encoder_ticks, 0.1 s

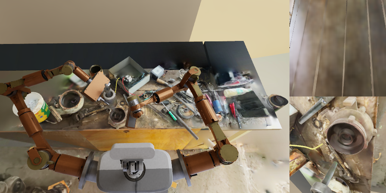R joints 4 92 27 -106 67 103 -146, 306 47 232, 39 23 -89, -92 19 -35, 84. L joints -14 42 -13 -104 -141 65 -132, 367 154 335, -31 -63 -71, 90 -43 -1, 69. Camera -122 -41 1217, 49 -1 -87, -2 -100 0
2090,3099,2357,839,2808,3223,390,84,1894,2525,1904,863,440,2787,541,69

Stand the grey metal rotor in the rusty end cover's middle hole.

2090,3105,2354,839,2804,3221,386,84,1894,2527,1901,865,437,2782,541,28
